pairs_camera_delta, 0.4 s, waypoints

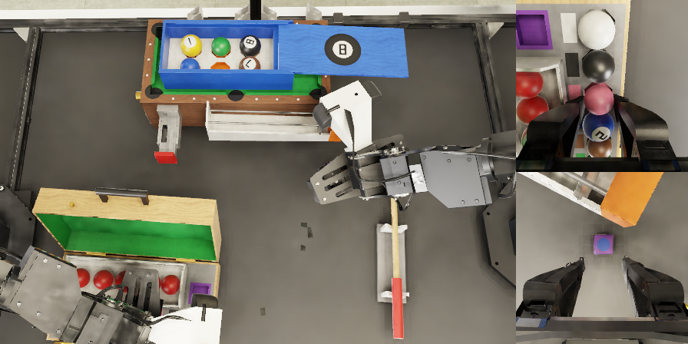R 133 -3 768, -16 -3 99, 89 -43 14, 39. L -157 229 695, 5 33 94, -8 94 -33, 28. Camera 782, -1 -33 -95

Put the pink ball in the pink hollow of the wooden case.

R: position x=-4 y=-3 z=+18 rotation rx=+0.1 ry=-0.1 rz=+0.0 grip=+1 | L: position x=+0 y=-1 z=+0 rotation rx=+0.1 ry=+0.4 rz=-0.5 grip=+14
